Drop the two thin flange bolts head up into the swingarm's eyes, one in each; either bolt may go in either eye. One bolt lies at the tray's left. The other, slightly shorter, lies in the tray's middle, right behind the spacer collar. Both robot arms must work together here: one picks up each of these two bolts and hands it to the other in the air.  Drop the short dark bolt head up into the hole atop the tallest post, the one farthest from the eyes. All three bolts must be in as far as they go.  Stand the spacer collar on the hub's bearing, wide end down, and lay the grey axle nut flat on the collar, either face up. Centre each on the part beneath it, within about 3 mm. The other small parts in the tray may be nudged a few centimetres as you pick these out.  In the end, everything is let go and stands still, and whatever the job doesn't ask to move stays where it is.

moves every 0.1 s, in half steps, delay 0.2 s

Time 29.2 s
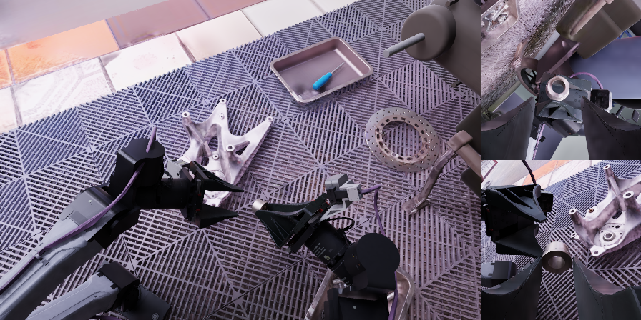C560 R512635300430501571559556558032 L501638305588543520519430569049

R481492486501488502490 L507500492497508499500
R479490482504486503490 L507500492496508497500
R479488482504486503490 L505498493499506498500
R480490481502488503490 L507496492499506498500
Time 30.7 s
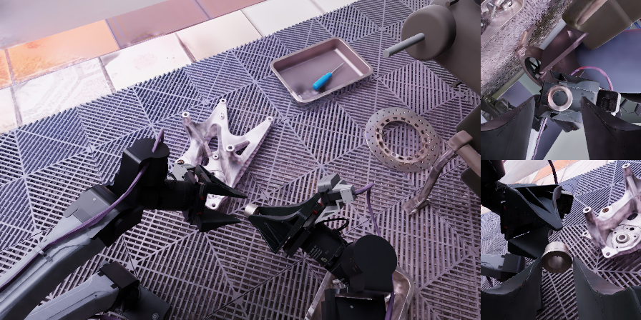C560 R509633297424498565554554564032 L503638302590542513522432570049

R492494493 L501496502
R492494493 L501496502
R494494494 L500496500
R497496495 L500496500
R498496497 L500496500
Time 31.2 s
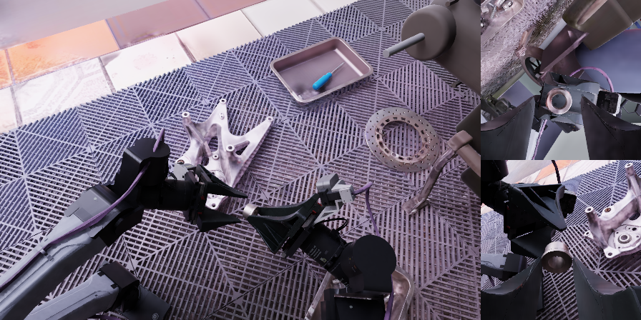C560 R508633297423498564553555565032 L503638302590542512522432570049

R499496498 L500496500
R499496498 L500496500
R499496498
R499496498 L500496500
R499496498 L500496500
R499496498
R499496498 L500496500
R499496498
hold
R495498496502498499490 L502496495499504498500
R490498494501494502490 L503496489498506497500
R487498493501494502490 L505494484498510497500
R487500493500494500490 L505494481497512495500
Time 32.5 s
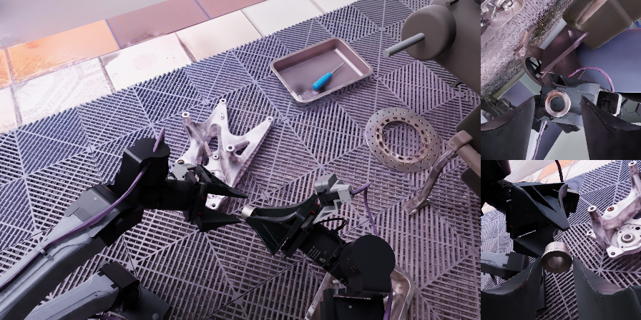C560 R507633296422497563551555566032 L503638301590542512522432569049

R494504497 L506496483496510497500
R497504499 L506498485496510497500
R500504500 L503500489497506499500
R501504502 L503500494
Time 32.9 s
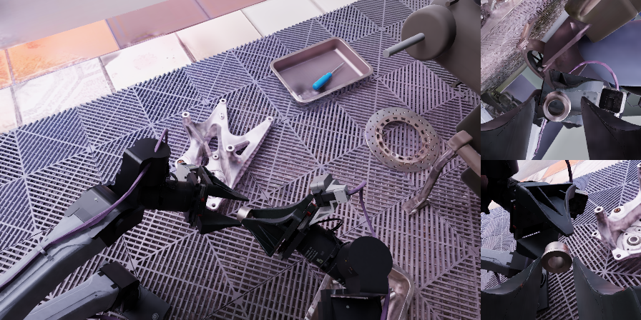C560 R505632295421496561549554568032 L504637299591540508524431569049

R501504502 L502500495
R501504502
R501504502
R501504502
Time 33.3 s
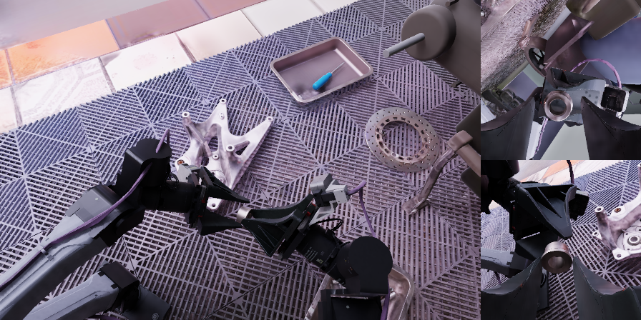C560 R505632295420496560549554568032 L504637299592540507525431568049

R501504502
R501504502
R501504502
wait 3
L501502502498500501460
L501500502498500501460
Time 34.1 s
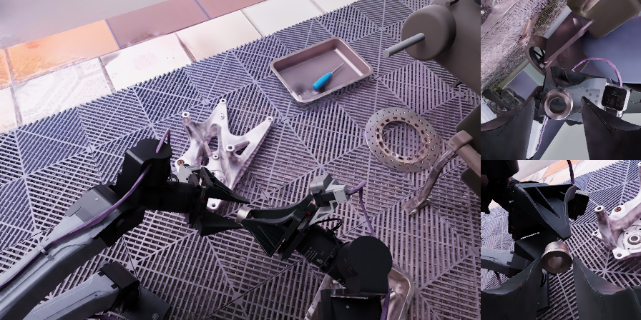C560 R505632295420497560549555568032 L504637298592539506525431568049

L501500502500500500470
L501500502499500498470
L501500502500500500470
hold
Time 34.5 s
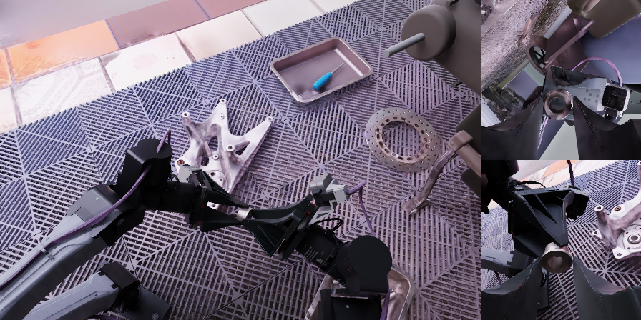C560 R505632295420497560549555568032 L504637298592540506525432569032

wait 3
R500500500500500500522
R500500500500500500522
R500498500500500500519
L499496498
L499496498
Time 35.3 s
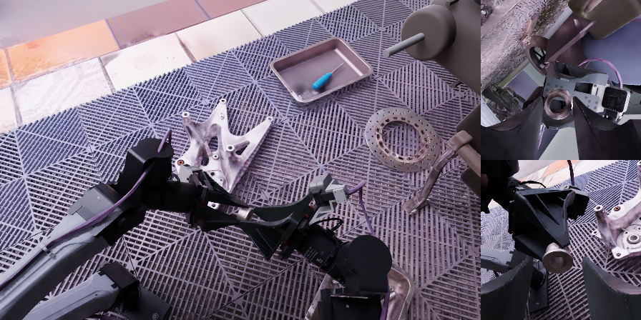C560 R505633295420497561549555568052 L504637298591540505526432569032

L499496498
L499496498
R507500505498504501500 L498498508503496501490
R516502512498510501500 L495502516504490503490
R533506523497520499500 L490508535506478506490
R545512532495528496500 L485514552509468511490
R567524538496540489500 L483526569513462520490
R579528539499544482500 L482536583518458529490
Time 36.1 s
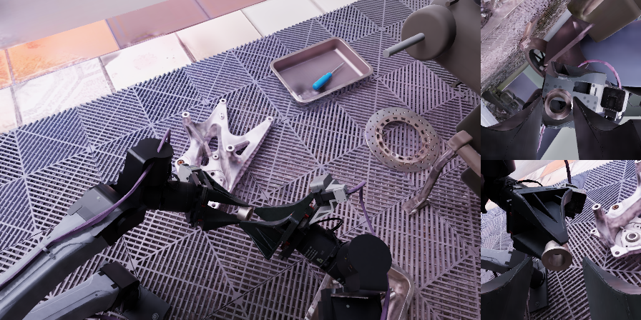C560 R506634296422499563551556565052 L504638300591541508525432569032

R585530533503546476500 L482546590520458537490
R587530525504546470500 L480552591524460544490
R589534517502544467460 L477556586526464547490
R593542510498542464460 L474554581527470549490
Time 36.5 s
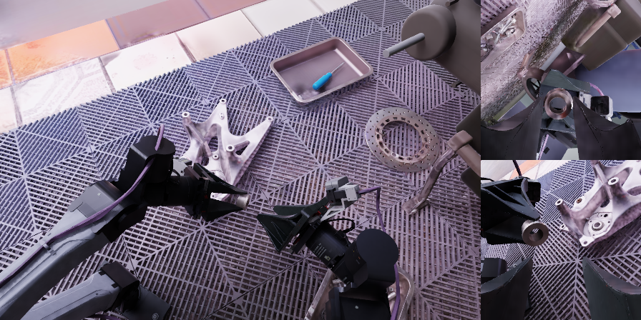C560 R516641301435510576566556550052 L502643309582551525523430568032

R593550503495540462476 L471552576528474551490
R592550497494538460500 L469552572529478552490
R569532496499528469500 L473536554524482539490
R569534489497526470500 L469534551522484540490
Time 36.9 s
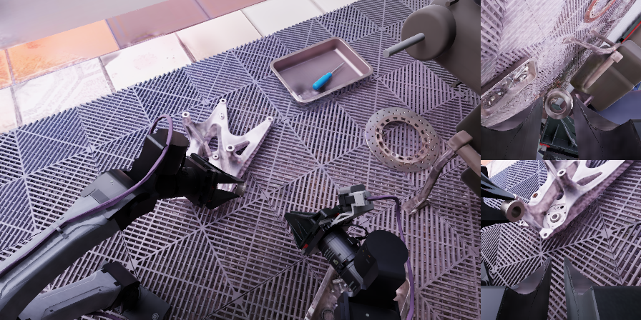C560 R528649302453524585583546533012 L500651319565565539532430564032

R574544482491526468500 L466536551522484543490
R561536482493522474500 L471530543518486536490
R564536478491520471500 L467532544518488540490
R569542471485522469500 L465530544518488545490
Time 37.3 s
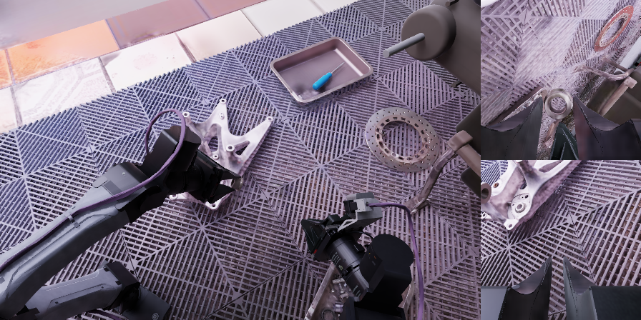C560 R537656301467534588591535521012 L498656324550572548542432560032

R560532476490518474500 L470524540516490537490
R562532472489518472500 L465526540518490540490
R566540463484518468500 L462526542521490546490
R555532467487516473500 L466522537517492539490
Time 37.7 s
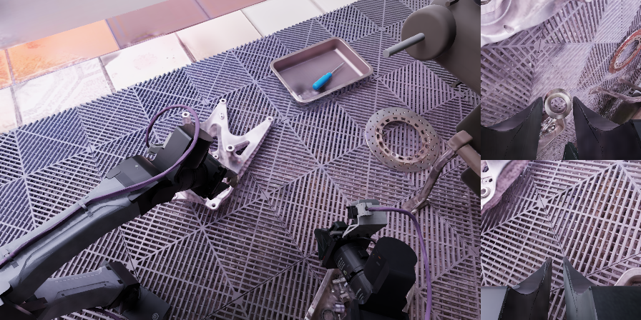C560 R544662298479546586596524511012 L495660329536577553552437557032

R559534462486514471500 L461522537517492543490
R563540453481514470500 L457520538517492548490
R554534461485512474500 L464516534515494540490
R555534458483512473500 L460516536517494543490
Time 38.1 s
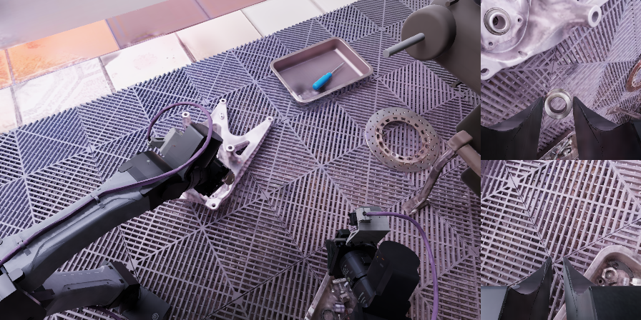C560 R551668292489556582599513504012 L492664332522579557562444554032

R558538447476512470500 L456516536517494548490
R549530457482510476500 L462514530516494541490
R552530453480508472500 L460514531515496544490
R555536442476508472500 L457514533517496550490
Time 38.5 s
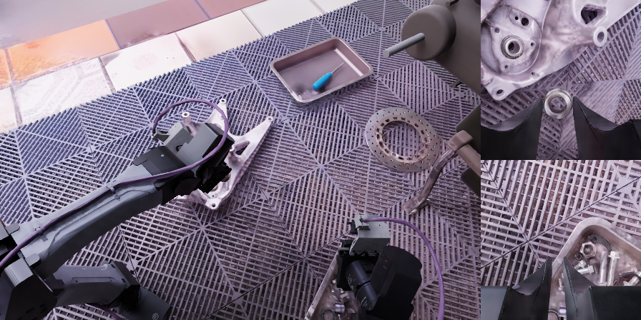C560 R558674286500567575600501500012 L489667336508579561572454551032

R544528452480508477500 L464510529514496542490
R545530450477506476500 L461512529512496546490
R549536443472506474500 L459512530512498551490
R542530452478506480500 L465508528513498541490
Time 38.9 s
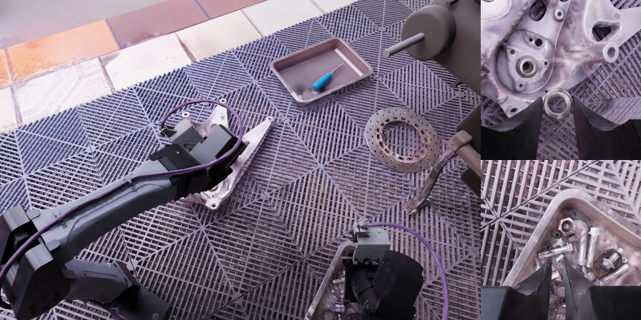C560 R564679280509575566599490498012 L486670338494577563580466549032

R539536455476504481500 L467522523509498541490
R536544457473504485500 L468530520504498541490
R529540461475504489500 L473528517503498535490
R524536469479504491500 L475528512502498529490
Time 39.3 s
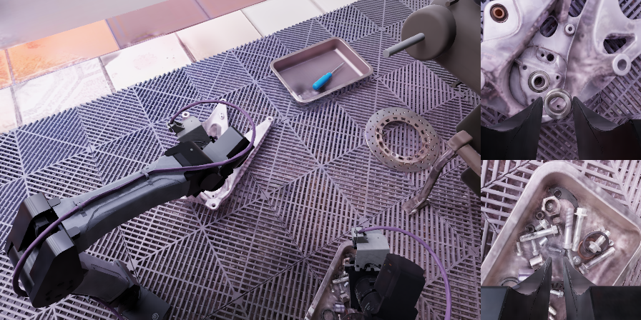C560 R568683274516581557598481500012 L484673341482574565586479547032

R519532476484504493500 L478522510502498524490
R518532479485504494500 L480524509501496522490
R516528480488504495500 L480524509500496521490
R514522483491504496500 L481512511504496516490
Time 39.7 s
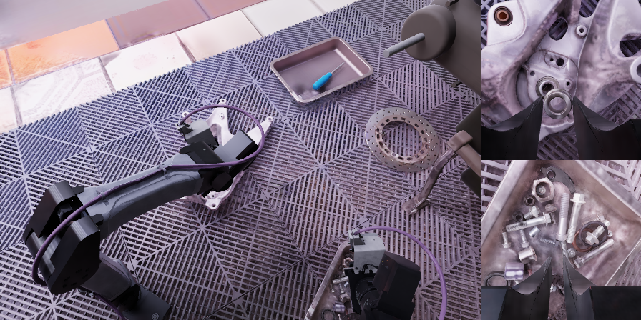C560 R571688271518585549597477503012 L482679341475574562588490547032

R512520484491504496500 L481508511504496516490
R512520484491506496500 L481510511504498516490
R512520484491506496500 L482516508503498517490
R511518487494504497500 L482512508504498516490
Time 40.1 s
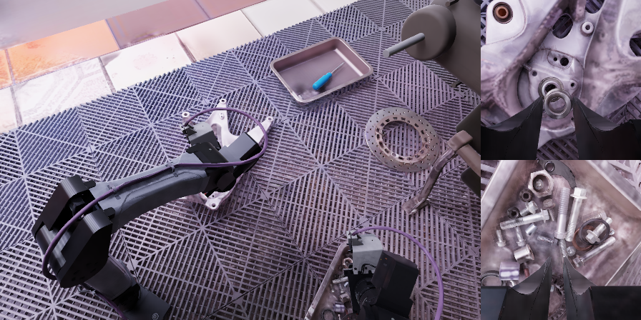C560 R571690270519587545597476504012 L482682341473575560588494547032

R509516488494504497500 L482512508503496514490
R509514488496504497500 L482510508503498514490
R509512488496504497500 L482508508505498513490
R509510491 L482504508507498512490
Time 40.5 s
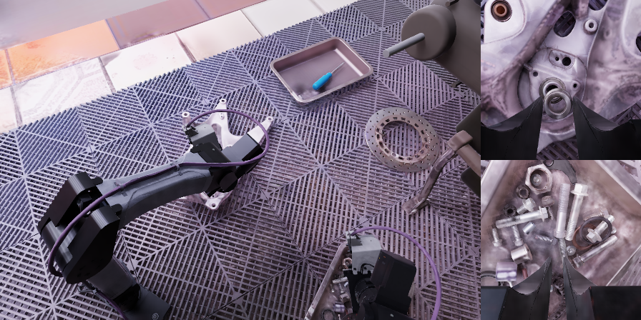C560 R572692269520588543597476504012 L482684341471575559588497547032

R509510491 L483502510507496512490
R509510491 L482502508507496512490
R509508491 L482502508507496512490
R509508491 L482500508507498512490
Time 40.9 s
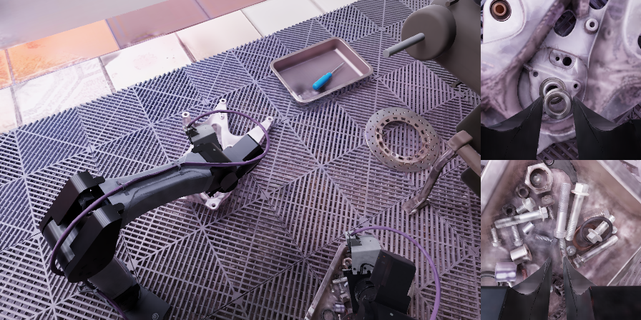C560 R572692269520588542597476505012 L482684341471575559588497547032

R509508491 L482500508507498512490
R509508491 L482500508507496512490
R509508491 L482500508507496512490
R506508490 L482500508507496512490
R505506493 L482500508507498512490
R503502496 L482500508507498512490
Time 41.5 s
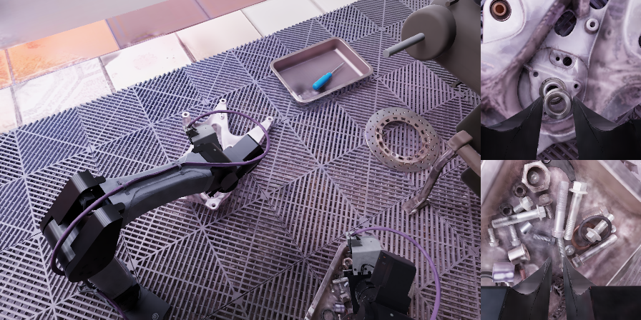C560 R573693269521588542597475504012 L482684341471575559588498547032

L483500507506498510490
L485502506505498509490
L485502506505498509490
L485502506505498509490
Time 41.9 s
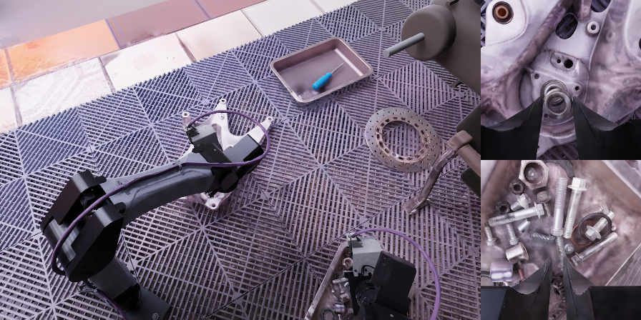C560 R573693268521589541597475503012 L481684341470574560588498547032

L485502506505498509490
L487502505505498509490
L487502505505498509490
L489502504502498508490
L489504501501498506490
L490502503
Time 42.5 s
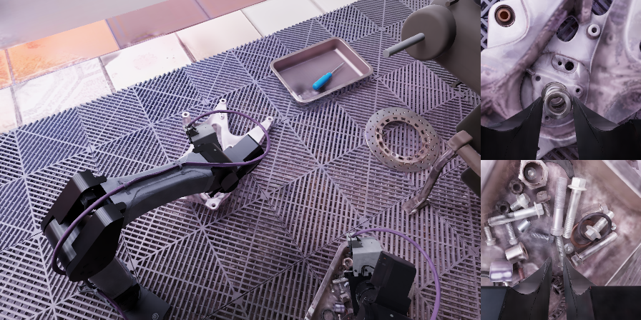C560 R573693268522589541597475503012 L481684342468573560588499548032

L490500503
L490500503
L490500503
L490500503
L492500502
L494500501
L497500502
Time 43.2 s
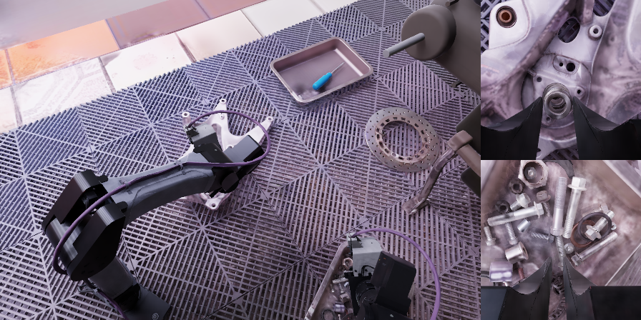C560 R573693268522589541597475503012 L480684342467573560588500548032

hold
hold
R503506498497492499500 L500508500
R506510494493486499500 L502516499498498501490
R504510495493486499500 L502516499
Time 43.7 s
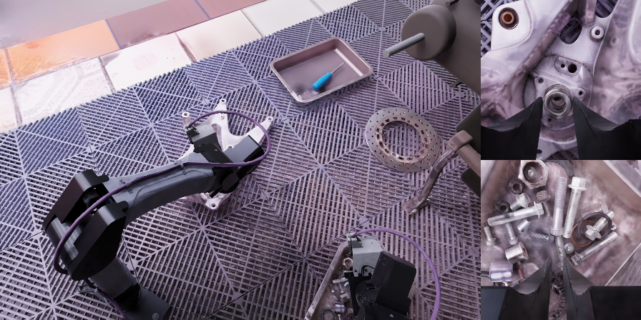C560 R573693268522589541597475503012 L480684342467572560588501548032

R502512495493482499500 L503518498498498501490
R498512497494480501500 L503516498497496499490
R498514497492478502500 L503518498
R496514497492478502500 L505518497
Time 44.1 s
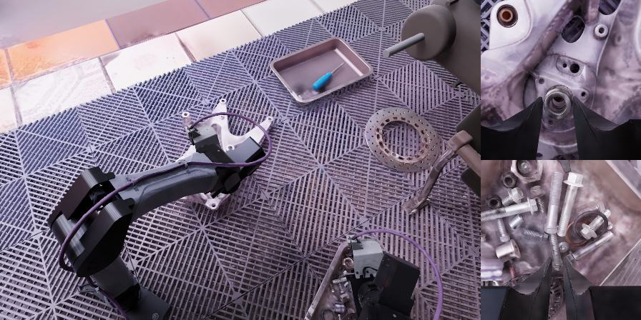C560 R575694267522589540596473508012 L480687342465573559588504548032

R496514497492480502500 L505516497499496498490
R496510500495484503500 L505512497
R496506500497488504500 L503510498
R494504501497492504500 L506502499
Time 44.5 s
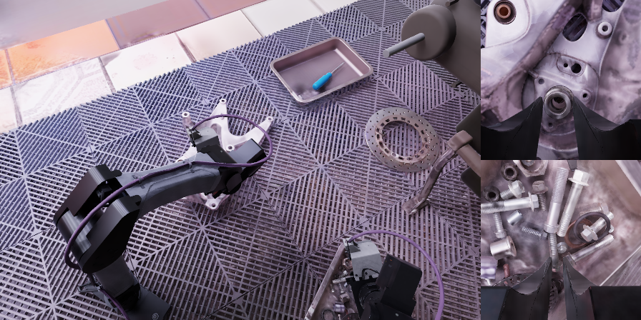C560 R576696266519590538595473516012 L480689342463573557587505549032

R492504502497494504500 L506500499
R492502502499494503500 L506500499
R492502502499494503500 L506500499
R492502502499494503500 L506500499
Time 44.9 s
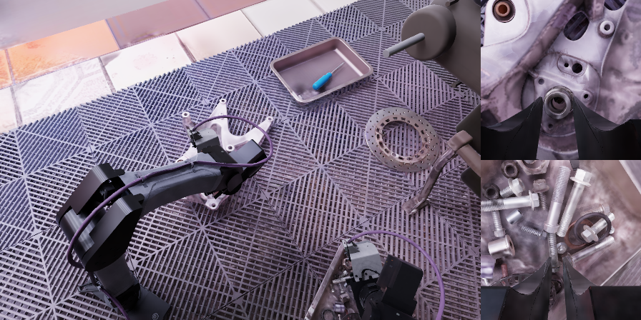C560 R576696266519591538595473517012 L480690342463573557587506549032

R492502502499494503500 L503500498
R492502502499494503500 L503500498
R492502502499494503500
R492502502499496503500
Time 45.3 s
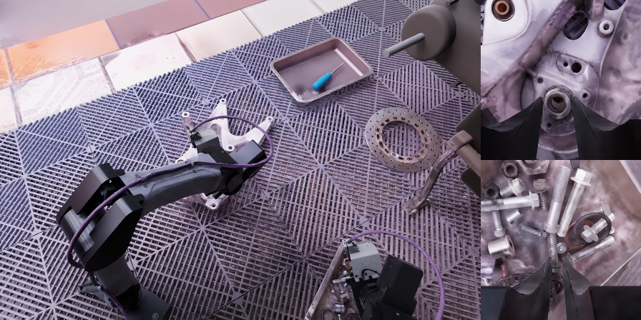C560 R576696266519591538595473518012 L480690342463573557587505550032

R494502501
R496502500
R496502500
R496502500
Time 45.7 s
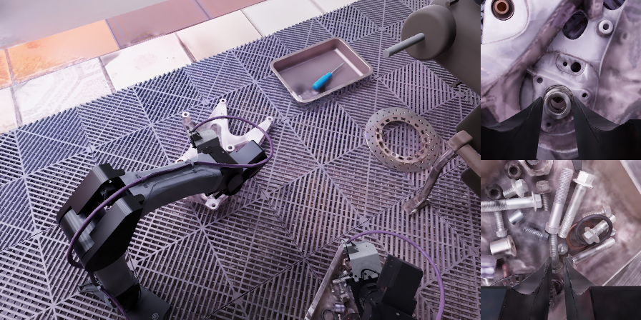C560 R576696266518591538595474519012 L480690341463573557587504550032

R497502499
hold
R497502499
R496502500
R496502500
hold
R497502499 L500500500499500498514
R496500500499500503500 L500502500499500498509
R493500499 L500500500499500498507
R494500501502500503500
R495500503
R495498503
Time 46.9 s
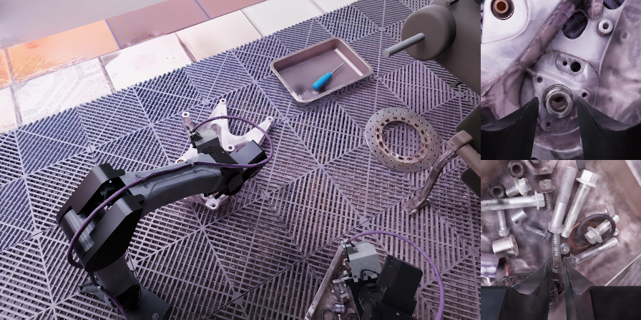C560 R575696266517591538595475519012 L480690341463573557587504550040

hold
hold
hold
hold
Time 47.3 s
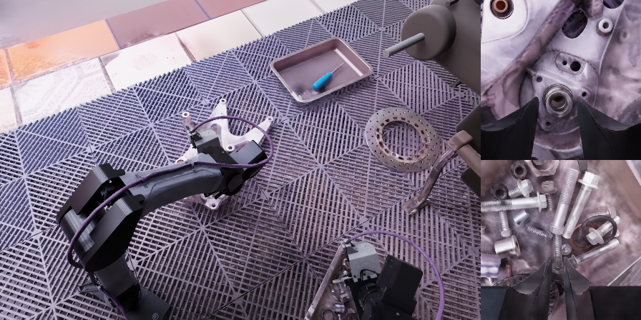C560 R575696266516591538595475520012 L480690341464574557587504550040

hold
R502504499498500501500
R503510498496500500500
R505512497495498498500
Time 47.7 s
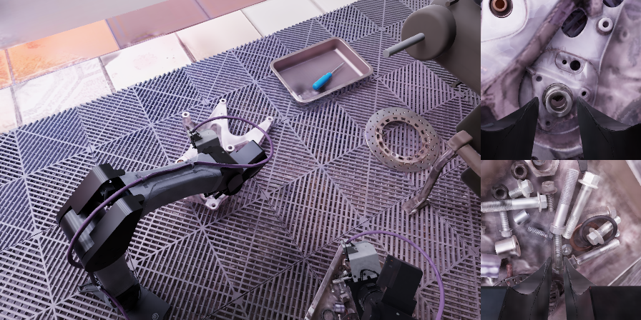C560 R575697266516591538595476519012 L480690341464574557587504550040

R507514496494498497500
R510514497494498497500
R510514497494498497500
R507512496494498497500
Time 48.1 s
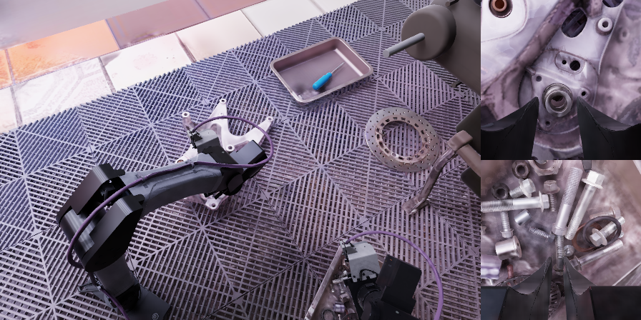C560 R575698266515592537595476520012 L481690341464574557587504550040

R504510495
R504510495
R505506497
R505504497
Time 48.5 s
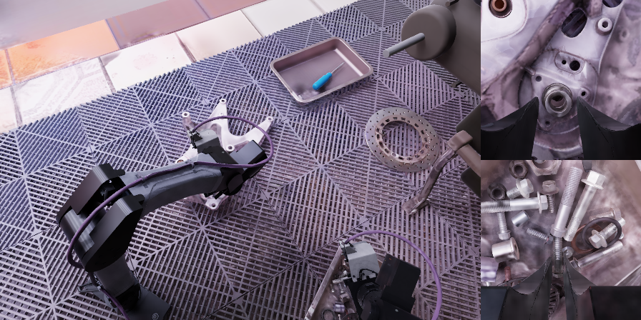C560 R575699266515592536595476521012 L481690341464574557587504550040

R505504497
R505504497
R505504497
R505504497
R503502498
R504502500
hold
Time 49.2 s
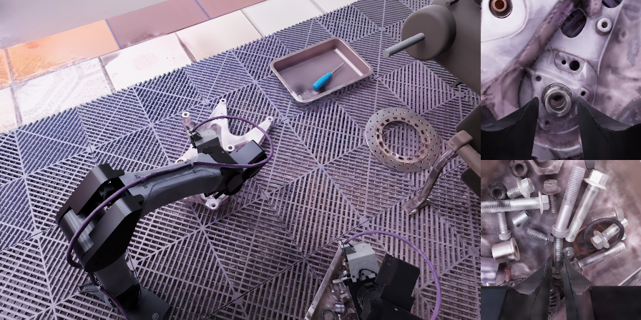C560 R575699266515592535595477521012 L481690341464574557587504550040

hold
hold
hold
R503498501502500499489
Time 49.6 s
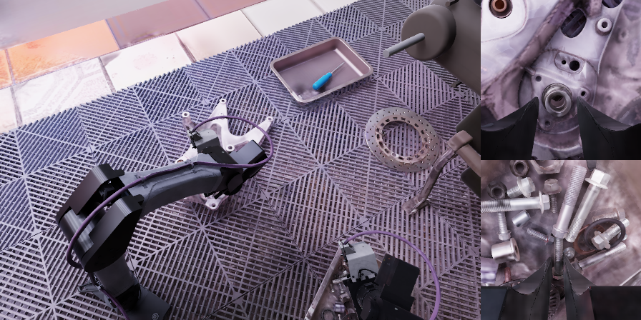C560 R575699265515593534595477522012 L481690341464574557587504550040

R503498501502500499489
R500498500500500500493
R501498502500500500493
R501498502502500499493
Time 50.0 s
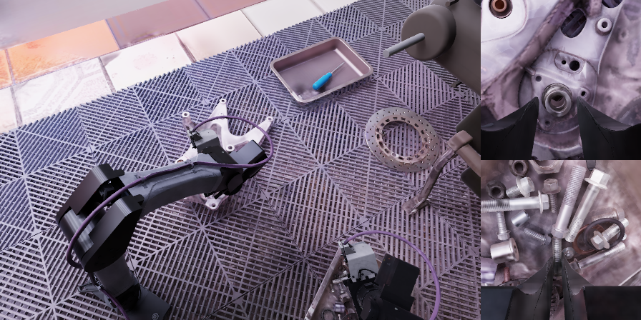C560 R575699265515593534595476522009 L481690341464574557587504550040

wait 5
R502486503505500497493 L500496500502500499500
R505472509510500494493 L501490502503500498500
R509442516522500490493 L501476502506500494500
R510418522532500487493 L502466503509500491500
R490422526530510501493 L502456503510500490500
